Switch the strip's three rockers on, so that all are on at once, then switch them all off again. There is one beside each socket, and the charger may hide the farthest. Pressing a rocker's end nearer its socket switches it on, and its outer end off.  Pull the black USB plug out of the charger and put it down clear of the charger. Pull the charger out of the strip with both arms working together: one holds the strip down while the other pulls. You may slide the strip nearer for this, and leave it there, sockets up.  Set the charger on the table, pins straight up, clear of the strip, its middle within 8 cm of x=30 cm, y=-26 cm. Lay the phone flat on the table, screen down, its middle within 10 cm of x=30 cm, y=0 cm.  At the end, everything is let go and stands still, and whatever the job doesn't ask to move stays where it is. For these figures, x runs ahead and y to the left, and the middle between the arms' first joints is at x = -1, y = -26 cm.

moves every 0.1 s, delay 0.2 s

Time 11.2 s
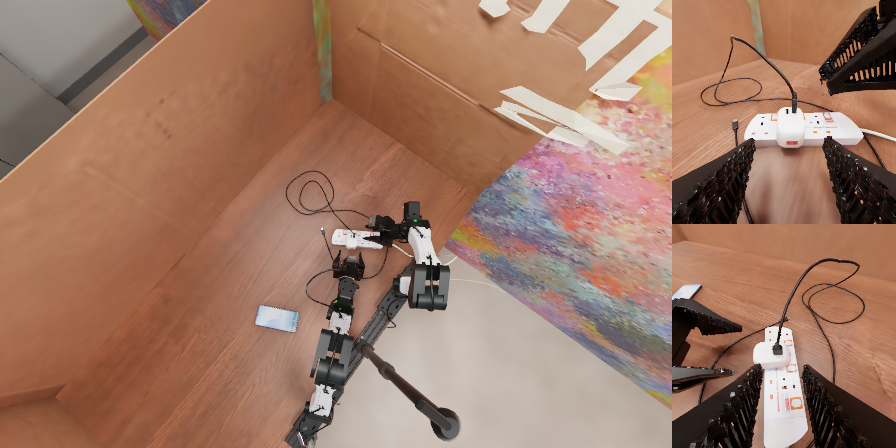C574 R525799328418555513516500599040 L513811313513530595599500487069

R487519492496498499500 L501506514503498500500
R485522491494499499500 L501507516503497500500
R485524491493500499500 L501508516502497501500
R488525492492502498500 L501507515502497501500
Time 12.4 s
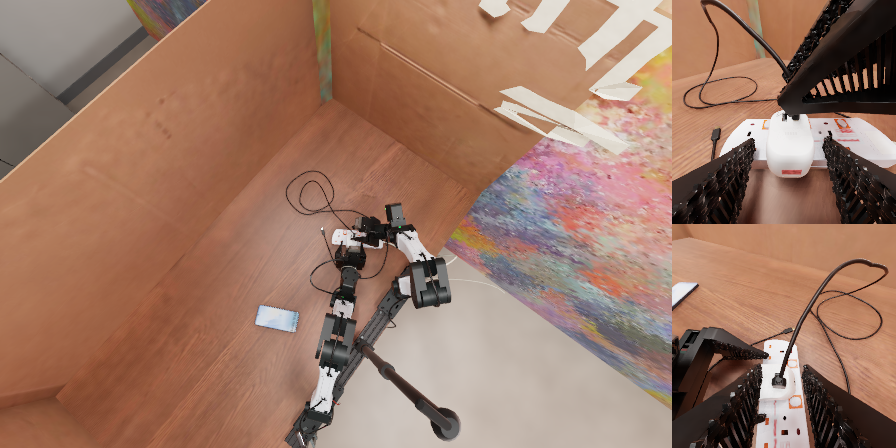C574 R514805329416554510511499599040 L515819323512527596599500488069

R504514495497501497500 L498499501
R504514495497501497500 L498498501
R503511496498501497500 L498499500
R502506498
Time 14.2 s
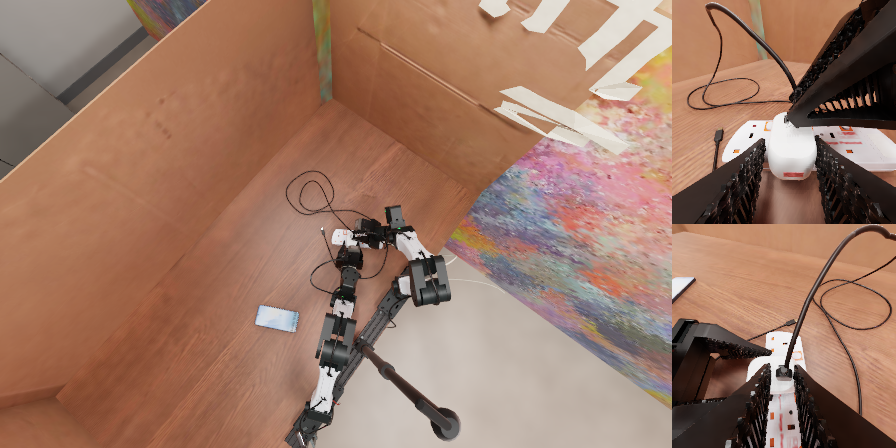C574 R515809328418557510513501599015 L514818323510526596599501489044

R499494502501500501493 L499514497497500500483
R498491504502500502493 L499517496496500500483
R497486506503499502490 L499517496496500500490
R497482508504499503490 L499518496496500500490
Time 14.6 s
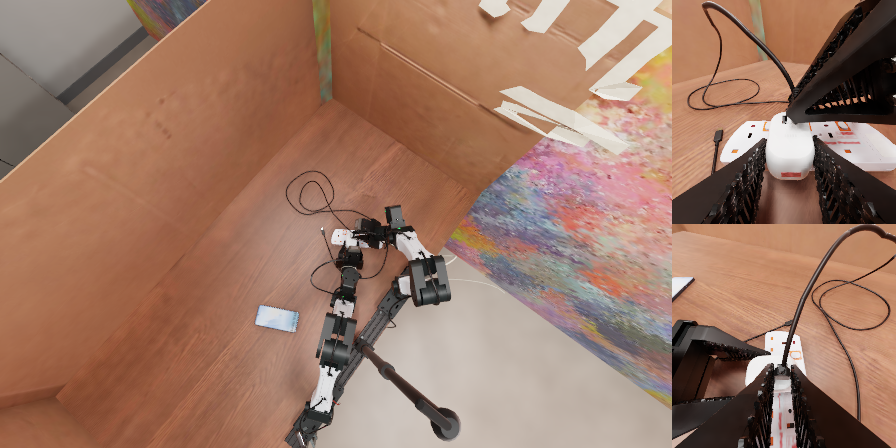C574 R515809328418557510513501599015 L514818323510525596599501489044

R496477510506499503490 L499518496495500501490
R495472512507499504490 L499518496495500501490
R494468512508498505490 L498517496495500501490
R493463513508498506490 L497518496495500501490
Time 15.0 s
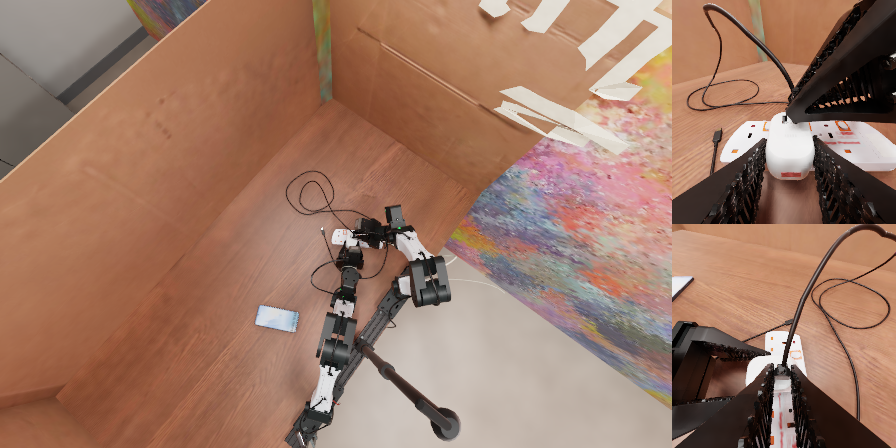C574 R516808328419558510514502599015 L515818323510525596599501489044

R492461513508497507490 L496517496495499501490
R491459512509497508490 L496517496495499501490
R489460512509496510490 L495516495496499501490
R489461511510496510490 L495517495495499501490
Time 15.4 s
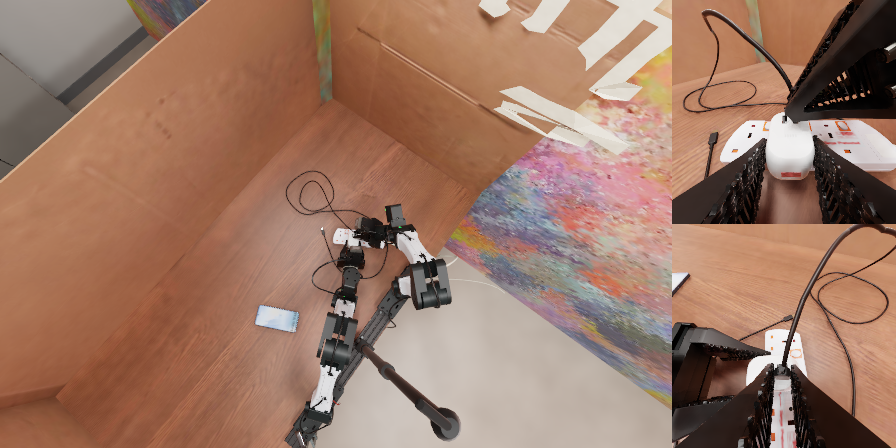C574 R517808328422562511515503599015 L516818324512524596599501488044

R488462511509496511490 L494519494495499501490
R488463511509496511490 L494518495495499501490
R488463511509496511490 L494519494495499501490
R488463511509496511490 L494518494495499501490
R488465510508496511490 L494519494495499501490
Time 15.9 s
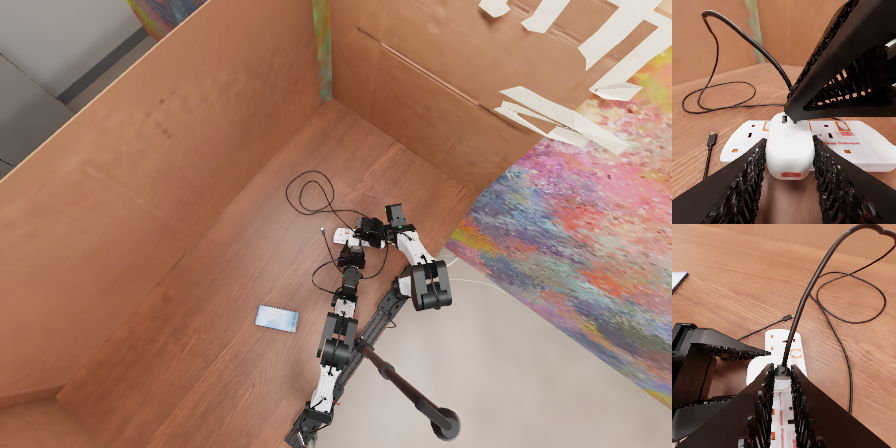C574 R517807328422562511516502599015 L516817324512523597599501488044

R488469508507496510490 L494523492494499501490
R490475506505496509490 L495527490492500501490
R492480504504497508490 L496531488490500502490
R493485502503497507490 L497535486489501502490
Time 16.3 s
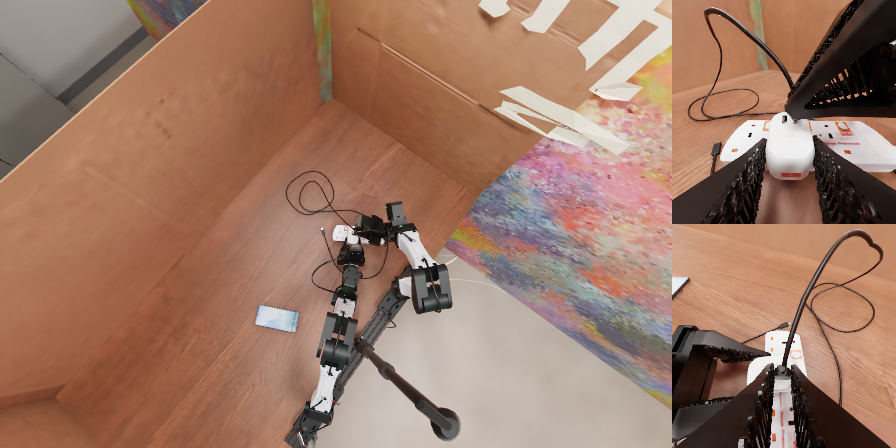C574 R516802330420559513515498599015 L515813326510518598600500490044

R494488501502497506490 L497536485489501502490
R495490500502498505490 L498538485489501502490
R496492500502498504490 L499539484489501502490
R507525491492502494490 L501514491496502500490
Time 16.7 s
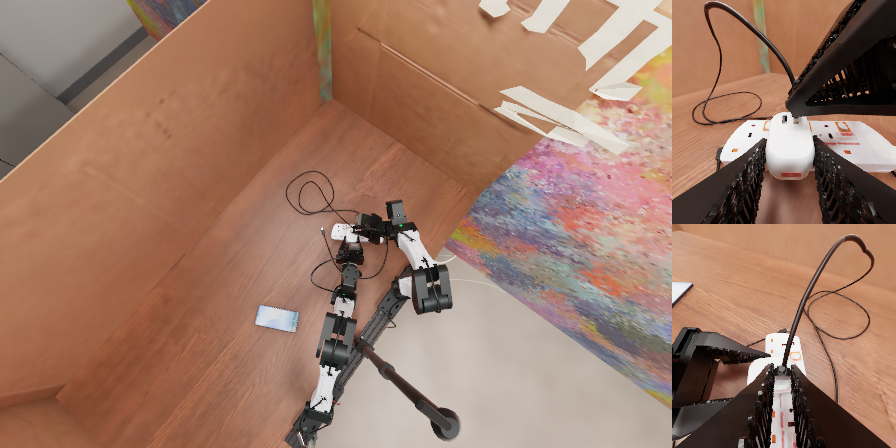C574 R512792333413548514510489599015 L514819325508524597600501491044

R512547490486506488490 L501515491495502501490
R513545492489506487490 L501515491495502501490
R512536496493506487490 L501515491495502500490
R511526502497505488490 L501515491495502500490
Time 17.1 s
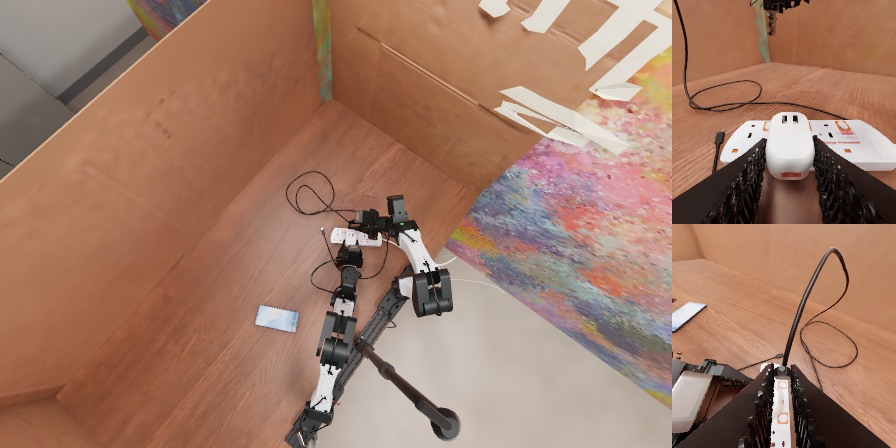C574 R511791331411544510508493599015 L514818325508524597600501491044

R509519504499505490490 L501515491495502500490
R507514505501504492490 L501515491495502501490
R506509504501503494490 L501514492495502501490
R504505504502502496490 L501515492495502501490
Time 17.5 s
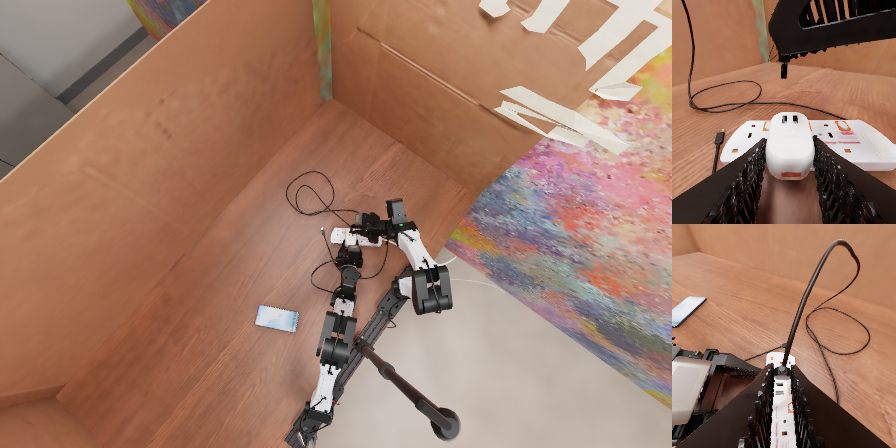C574 R513796330414550510510497599015 L514818325508524597600501491044

R502502503 L501515492495502500490
L501514492495502500490
L501514492495502500490
L501515491495502501490
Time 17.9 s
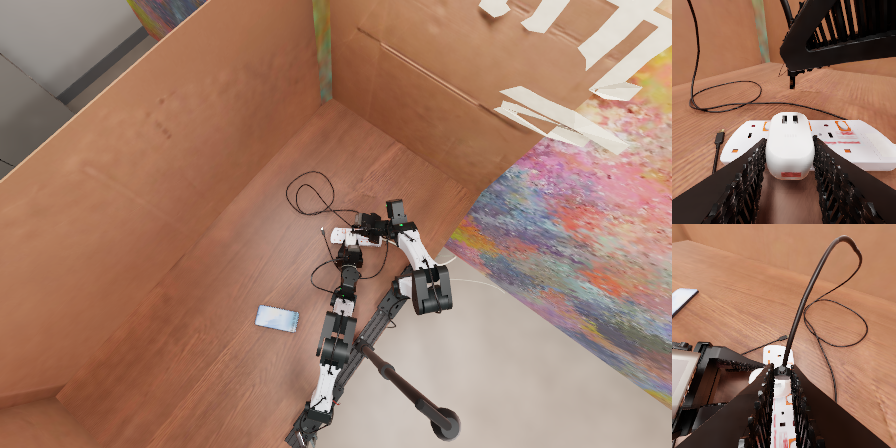C574 R514798331416554512512496599015 L514818325508524597600501491044

L501515491495502501490
R499499503499502500490 L501515491495502501490
R499500506498504498490 L501515492495502500490
R500503513493510495490 L501515492495502500490
R500505519489515492490 L501515491495502500490
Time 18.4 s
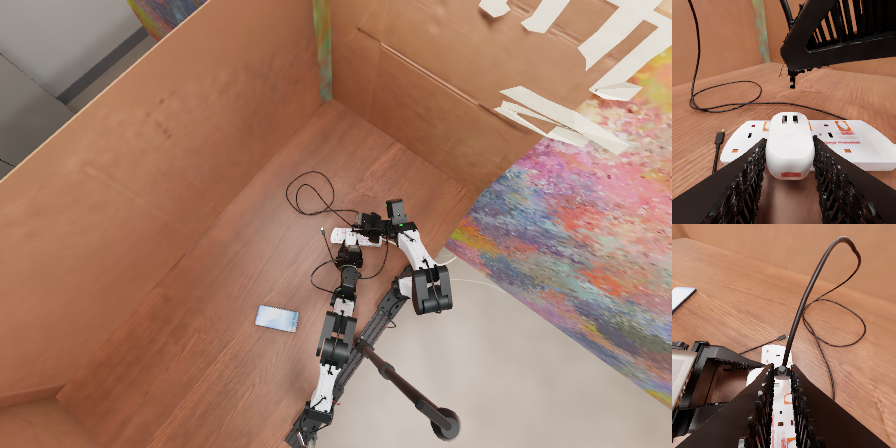C574 R514798332417554514513495599015 L514818325508524597600501491044

R500506529485522488490 L501515491495502501490
R501505539483528485490 L501515492495502501490
R502506545481533483490 L501515491495502501490
R504509547479536482490 L501515492495502500490
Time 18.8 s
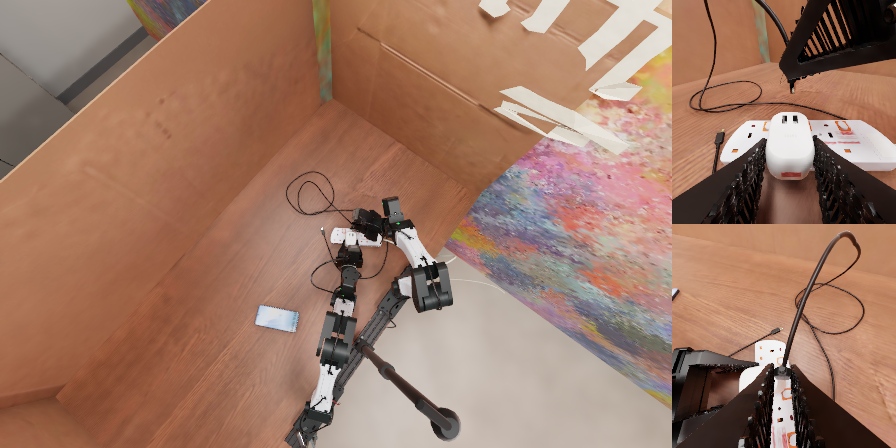C574 R513801337426565518528505596015 L514818325508524597600501491044

R506511546478538481490 L501515491495502500490
R507510547479539480490 L501515492495502500490
R507508547481539480490 L501515491495502501490
R506508548482539480490 L501515491495502501490
